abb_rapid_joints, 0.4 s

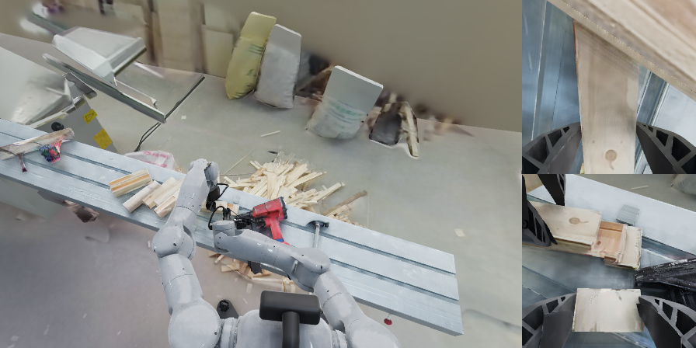R joints -29 -108 10 -63 106 19 -78, 471 227 33, 62 8 -78, 16 -99 3, 55. L joints 16 -58 -24 -42 -163 -7 89, 557 305 31, 1 -7 -100, 100 1 1, 46. Camera -70 65 1090, 62 4 -78, 10 -100 3
T_ROB_R: MoveAbsJ [-29.2,-107.9,9.5,-62.6,106.2,19.4,-78.2], vmax, fine, tool0;
T_ROB_R: g_MoveTo 55.2;
T_ROB_L: MoveAbsJ [15.6,-57.6,-23.6,-41.6,-163.1,-7.2,88.6], vmax, fine, tool0;
T_ROB_L: g_MoveTo 46.2;

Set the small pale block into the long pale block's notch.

T_ROB_R: MoveAbsJ [-24.5,-99.5,11.3,-72.6,108.3,30.7,-71.3], vmax, fine, tool0;
T_ROB_R: g_MoveTo 39.3;
T_ROB_L: g_MoveTo 34.4;
